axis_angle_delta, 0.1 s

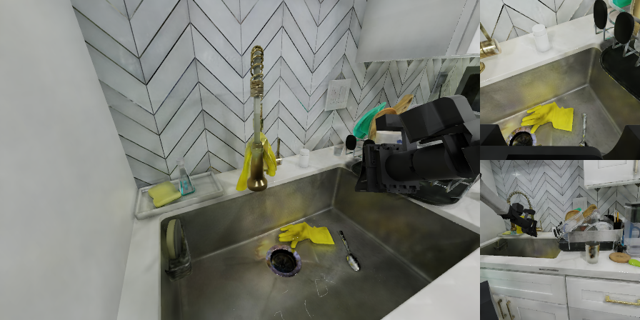R 398 281 327, 77 28 -58, 27 -96 -10, 45. Camera -33 471 600, 86 27 -44, 28 -96 -5

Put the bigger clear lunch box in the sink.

position: -0.5 -5.2 6.7; rotation: 0.40 -0.14 -0.90 19.9; gripper: 4.4
